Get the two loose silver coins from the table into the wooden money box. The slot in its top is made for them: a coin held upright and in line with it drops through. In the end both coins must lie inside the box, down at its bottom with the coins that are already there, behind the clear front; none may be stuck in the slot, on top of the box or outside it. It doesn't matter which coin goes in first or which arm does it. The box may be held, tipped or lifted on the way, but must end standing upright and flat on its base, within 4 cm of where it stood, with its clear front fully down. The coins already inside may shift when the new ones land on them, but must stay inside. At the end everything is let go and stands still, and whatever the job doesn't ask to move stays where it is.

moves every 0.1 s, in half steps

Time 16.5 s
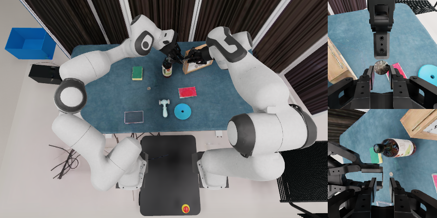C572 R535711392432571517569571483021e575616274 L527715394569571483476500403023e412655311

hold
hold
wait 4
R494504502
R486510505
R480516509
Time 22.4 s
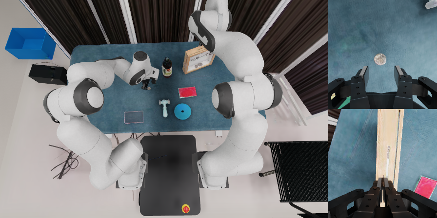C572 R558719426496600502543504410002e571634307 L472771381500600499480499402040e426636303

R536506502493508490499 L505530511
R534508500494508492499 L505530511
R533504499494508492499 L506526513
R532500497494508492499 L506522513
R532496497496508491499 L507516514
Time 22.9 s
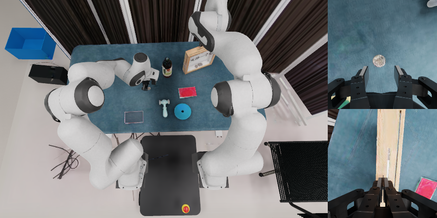C572 R559722427496600501543503410002e571635308 L472774380500600499480499402040e425638304

R532492497496508491499 L506514515
R531492496496508491499 L506514515
R529492497496508491499 L505512514
R525492495495506493499 L505510511
R517494496497504495499 L503506508
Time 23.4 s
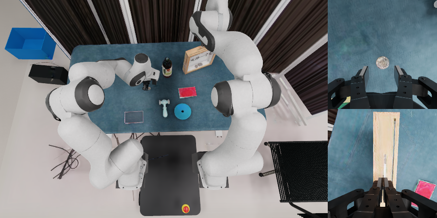C572 R562721427500600501540501409002e571635308 L473775382500600500481500402040e425639305

R508498497 L501502504
hold
hold
L499496498
L499496498
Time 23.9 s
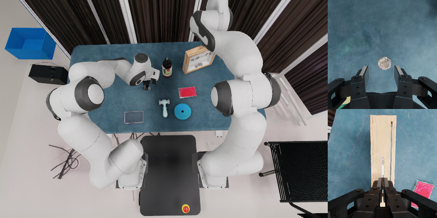C572 R563721426501600500540499408002e571635309 L473776383500600500482500402040e424640306

L499496498
L499496498
L499496498
L499496498
L499496498
L499496498
R500504497 L499498496
R499508496 L499502496
R499512496 L501504494
R499514496 L501506494
R499514496 L503508493
R499514496 L500510493
R500512497501502502514 L500512493
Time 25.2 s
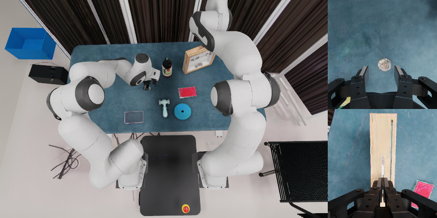C572 R562722426501600499540499408003e571636309 L473776382500600500481500402040e425640306

R500510497501502502505 L500514493
R499512498 L500514493
R499516498501500502494 L500516493
R498520501 L500516493
R498524504 L501516492
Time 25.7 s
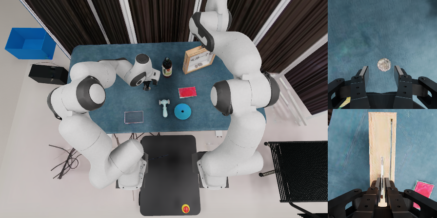C572 R562724426501600498539498408006e571636310 L473777382499600501481500402040e425640307

R498522504 L503516493
R496516508 L503516493
R495510511 L503518493
R495506513 L503518493
R494504516506500501500 L503520493
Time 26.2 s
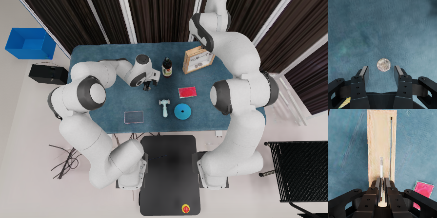C572 R562725426501600497540497408006e571637310 L473778382499600501481500402040e426640307

R493504517506500501500 L504522495
R494504516506500501500 L504522495
R496504512 L504522495
R499504508 L505522497
R499504506 L505522497
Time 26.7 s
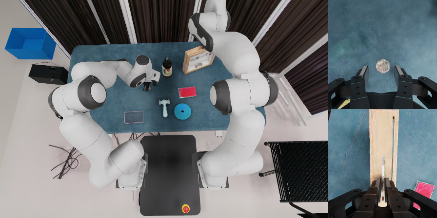C572 R562725426501600497540497408006e571637311 L473779382499600501481500402040e426641308

R501504504 L505522497
R501504504 L503518498
R501504504 L504516499
R501504504 L504514499
R501504504 L504514499
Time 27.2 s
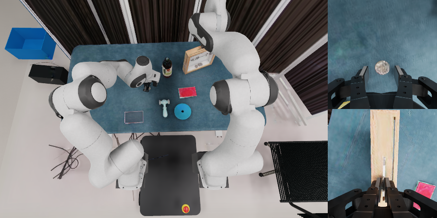C572 R562725427501600498540498408006e571637311 L473780381499600501481500402040e426641308

R501504502 L503512500
R500504497 L503512500
R502502496 L503508500
R501500494 L501506502
R501496494 L501506502
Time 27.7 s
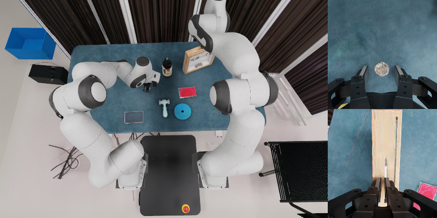C572 R562727427501600500540499408006e571637310 L473781381499600501481500402040e426642309

R501494494 L501506502
R500494497 L501506502
R500494497 L501506502
R500496497 L501506502
L501506502
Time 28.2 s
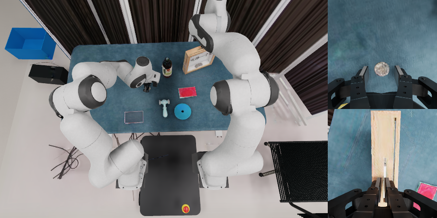C572 R562726427501600500539500408006e571637310 L473781381499600501481500402040e426642309

L501506502
L501506502
L501506502
L501506502
L501506502
R497484495500500500515 L501504502
R495466489500500500515 L501502502
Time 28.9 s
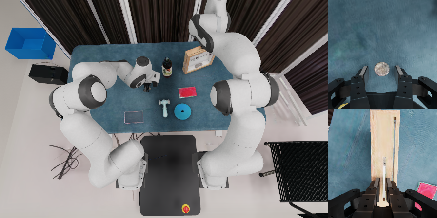C572 R562725427500600500540500408014e571636309 L473781381499600501481500402040e426642309

R488456479505494507512 L501502502499500498460
R483450465508486511500 L501502502499500498460
R480456458511478516500 L501502502499500498463
R481464455514472520500 L500504500499500498473
R481472455516468523500 L500506500499500498478
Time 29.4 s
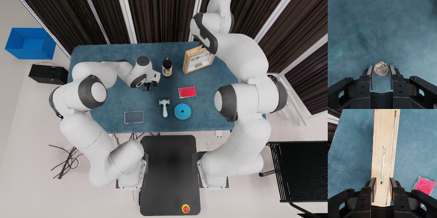C572 R558717423494600506547508412021e572630302 L473781381499600501481501402023e426642308

R481478452516468523500 L500504500499500498478
R480482453518466522500 L500498500499500498478
R480482453518466522500 L500490500
R477484453519466523500 L502464499
R477484453520468522500 L503438500
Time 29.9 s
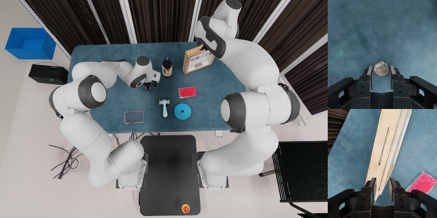C572 R554713416478597513560524424021e575623292 L474780382500600501482501402023e426641308

R480486458519470521500 L508410501499500496490
R484486463517474517500 L507390500498502497490
R484488467516476516500 L504380495496504498490
R488490479512482511500 L495406486496506501490
R487492482512482511500 L501410484494508495490
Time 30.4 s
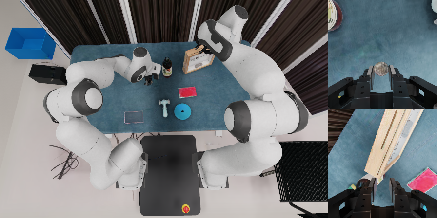C572 R551711409467593517567536435021e575620284 L478764386507600502484503401023e425636302

R486492483514482512500 L512412482491508487490
R484492480515480514500 L520406484488508479490
R489494484512484511500 L513426484490508485490
R490492482512482511500 L521426488490510482490
R487490482514482512500 L532422490489510481490
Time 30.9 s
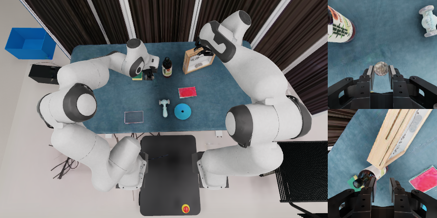C572 R549711406460590518570543443021e575619281 L481751388519598500484503401023e422633296

R484490480515480514500 L545414491488510476490
R487492485512484511500 L538430491491510480490
R487492485514482512500 L546434492490510478490
R484492484514482512500 L554434494489510474490
R482490481515480514500 L565426496487512468490
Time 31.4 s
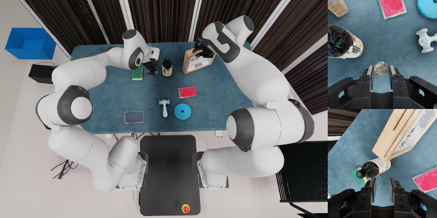C572 R546710402452585520572551453021e575618278 L489739390531595497483502401023e420633295

R486492483511484512500 L553440492489512474490
R485492481512482514500 L559440493489512474490
R484490480512480514500 L566438493489512471490
R480490475513478515500 L579430494489512466490
R484490480509482513500 L566442490491512472490
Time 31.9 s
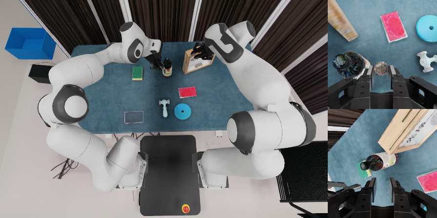C572 R544710399445581520572558463021e575617275 L498729393546589494483502401023e417637298

R481490479510482515500 L573444493491512472490
R479490480511480516500 L583444493489514471490
R477490477514478517500 L596440494490514468490
R483490483512482514500 L579450491492514474490
R484490484511482512500 L577454488492514474490
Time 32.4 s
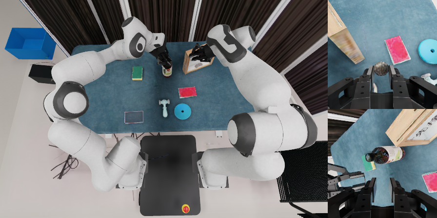C572 R541710396438576519571564472021e575617274 L510722396558581490482501402023e416642303

R483490485509482513500 L572458484493514476490
R484490487510484515500 L569458484493514476490
R486490490509486513500 L561462482495512479490
R486494490507488510500 L555466481496512483490
R484494491506490508500 L550470480498512487490
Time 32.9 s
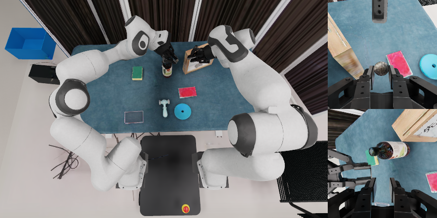C572 R539710393434573517570568479021e575616274 L519719397566574487481500402023e416646307

R483494493506492508500 L547472480499512488490
R481494494506494508500 L544472479499510491490
R480494492505494507500 L540474480499510491490
R484492494505494507500 L532474480500510493490
R483494497506496505500 L532478480500508493490
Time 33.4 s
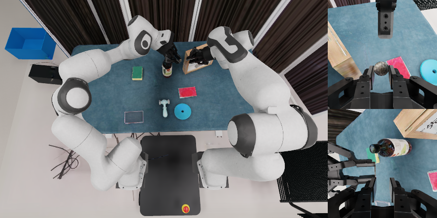C572 R537711392433573516570569480021e575616273 L523718397567572486480500402023e417647308

R483496500506496505500 L532478480501508494490
R484496501505496504500 L532480480501508494490
R486496505505496504500 L529480482501508494490
R489494505505496504500 L527480483501506494490
R490494507505498504500 L523480484501506494490
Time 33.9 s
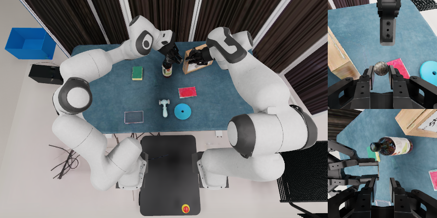C572 R536712391433572516570569480021e575616273 L525718396568572485479500402023e417647309

R490494507505498504500 L521480485501506494490
R490494507505498504500 L520480484501506494490
R493496507505498504500 L520480484501506494490
R496496505 L517484486502506496490
R501498504 L509488489
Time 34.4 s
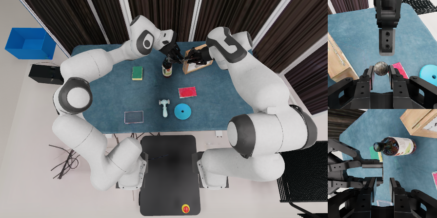C572 R535711392431571517569571482021e575616273 L527716395569570484478500403023e417647309

R503500505 L501494492
R502500503 L497500495
L494502495
L494502495
L494502495
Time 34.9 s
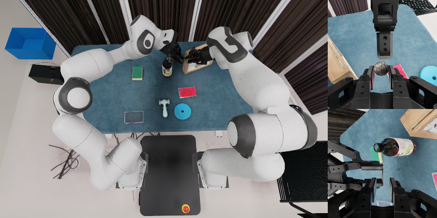C572 R535711392431571517568571482021e575616273 L528715395570570484477501403023e418647309

L494504495
L494504495
L493504497
L494504499
L494504499
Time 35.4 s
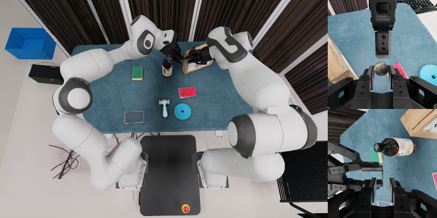C572 R535711392431571517568571482021e575616273 L527715394569571484477501403023e418646308

hold
hold
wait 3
R492508506
R487514509
R481518511
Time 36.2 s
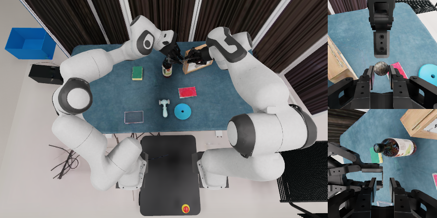C572 R534711392431571517568571482021e575617274 L527716394569571484477501403023e418646308

R478520513
R481516511
R485512510
R491506508
R493502507
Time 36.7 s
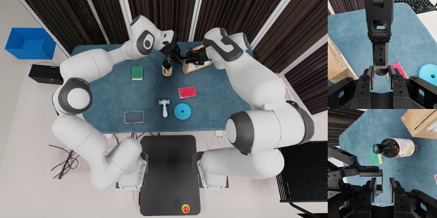C572 R532714393431571517568571482021e575617276 L527716394569571484477501403023e418646308

R496500505
R496498505
R496498505502498499479
R496500505502498499479
R496500505502498499482
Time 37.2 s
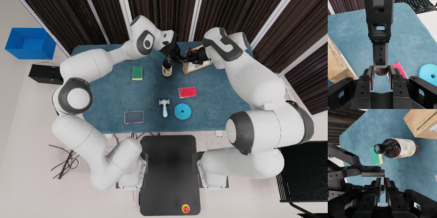C572 R531714394431571517569571482005e575617276 L527716394569571484477501403023e418646308

R501504504500500500492
R501502502 L503500498498502501517
L503500498498502501517
L503500498500502500517
R503500500 L504498502500500500510
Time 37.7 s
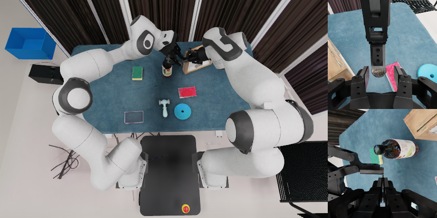C572 R531714394431571517569571483002e575617277 L527716393569571483476500403039e418646308

R515490504496504498498 L482494510
R527480508495506496498 L461490515
R536478514490516490498 L433484522
R541480517486522483498 L411482526
R535484512485522481498 L416482522
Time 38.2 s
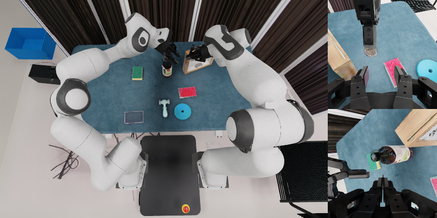C572 R536712398436574519570567475002e575617277 L519714396569571483476500403040e416646307

R534486518482526478498 L416482519500498500540
R536488521480530475498 L422480518500500500540
R539492529476534473498 L433482512500500500540
R538494534476536473498 L440484512500500500532
R537498540476536473498 L455488509500500500522
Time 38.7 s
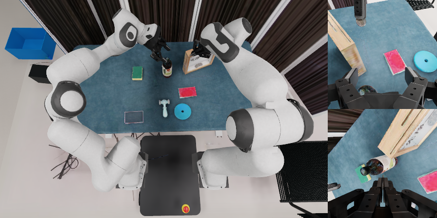C572 R544710403451585520571552453002e575618278 L506711399569571483476500403077e412645304

R538502544478538472498 L467490506500500500513
R538506547477538470498 L481494504
R536508548477538470498 L488498501
R536508548475538471498 L490500500
R538508547473538472498 L491500501
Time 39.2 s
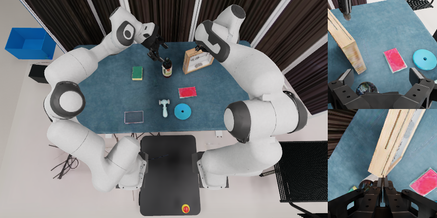C572 R550711412471594518565533431002e575621286 L504710400569571483476500403085e412645303

R542510546473538472498 L491500501
R544510545473540472498 L491500501
R544512545472540471498 L491500501
R542514546474540469498 L493500500
R538514544475536471498 L494500499
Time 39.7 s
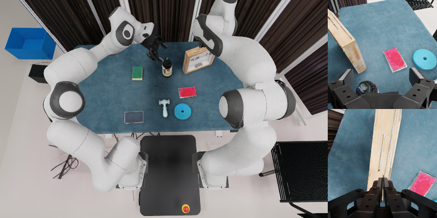C572 R557714419489599508549512414002e574627297 L503710400569570483476500403085e411645303

R535514539478532472498
R527506528484522480498
R524506520489514484498
R523504516494508487498
R524502510495506489498
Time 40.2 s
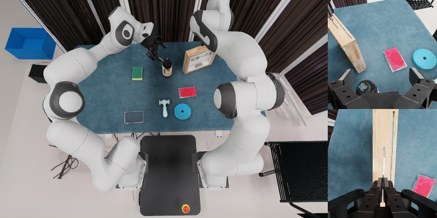C572 R559718425496600501541503409002e573633306 L503710400569571483476500403085e411645303

R522500507496504491498
R521500505496504491498
R518500502496504491498
R517504500496504491498
R515500497496502491498
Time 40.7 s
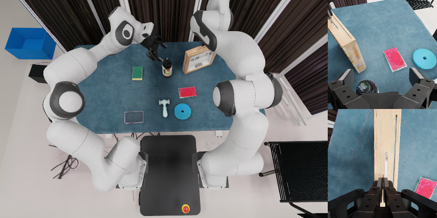C572 R560721427496600501540502408002e573635308 L503710400569571483476500403085e411645303

R515496497496502491498
R514490495499502491498
R514488495499502491498
R514486495499502491498
R514486495499502491498
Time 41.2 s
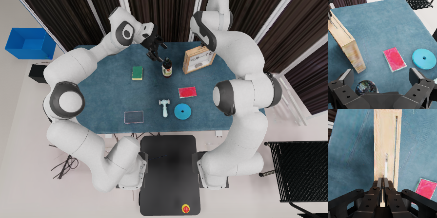C572 R561722427497600501540502408002e572635309 L503710400569571483476500403085e411645303

R513488494497502492498
R507490493497502495498
R503494493
R501496494
R502498496
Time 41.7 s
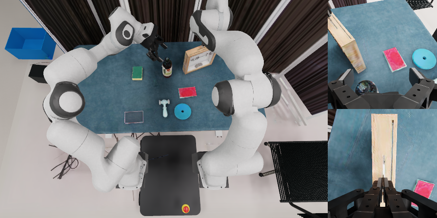C572 R562720426500600499539499408002e572635309 L503710400569571483476500403085e411645303

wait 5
R499502496
R501506494
R501510494
R501512494
R501514494
R499516496
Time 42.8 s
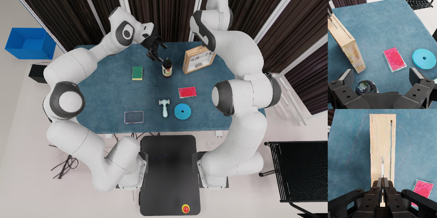C572 R562721426500600499539499408002e572635309 L503710400569571483476500403085e411645303

R500514497503500500514
R500514497503500500505
R500516500
R500518503503500500494
R499524506
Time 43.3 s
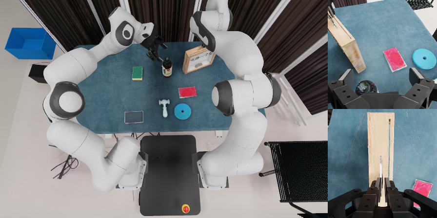C572 R563722425500600498539498408007e572635309 L503710400569571483476500403085e411645303

R497528507
R497530509
R496528515
R495522518
R494518519
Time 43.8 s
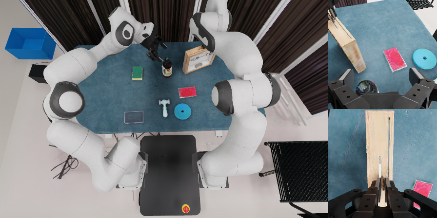C572 R563724425500600497539497408007e572636309 L503710400569571483476500403085e411645303

R493516522
R493514522
R493514522
R495514521
R495512518
R498512511
R501508504
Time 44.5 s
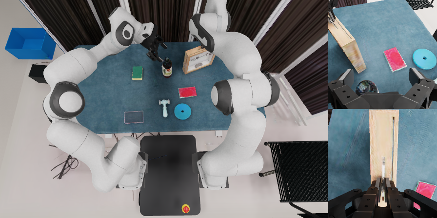C572 R562725426500600499539499408007e572637310 L503710400569571483476500403085e411645303

R500504503
hold
hold
hold
R500502503
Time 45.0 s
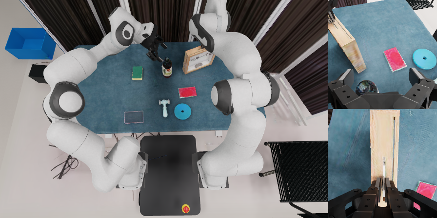C572 R562725427500600499539499408007e571637310 L503710400569571483476500403085e411645303

R500502503
R498502504
R499502506
R500502503
R500502500
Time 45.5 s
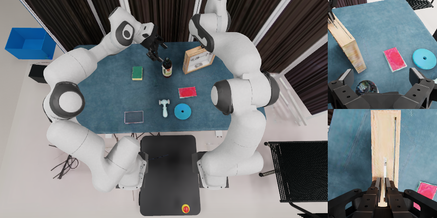C572 R562726427500600500539499408007e571637310 L503710400569571483476500403085e411645303

hold
hold
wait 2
R500484500500500500540
R500468500500500500540
R500438500500500500540
